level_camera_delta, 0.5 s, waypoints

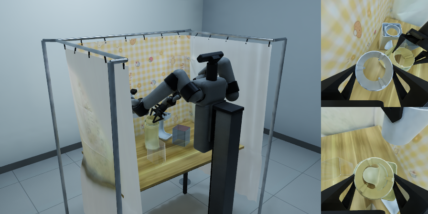R -58 770 1855, -66 71 -24, -33 0 94, 80. L -187 696 1874, 36 71 61, 87 -1 -50, 82. Camera 981, 0 34 94, 100 0 0

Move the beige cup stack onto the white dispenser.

R519457512500499500495 L504501499500500500493
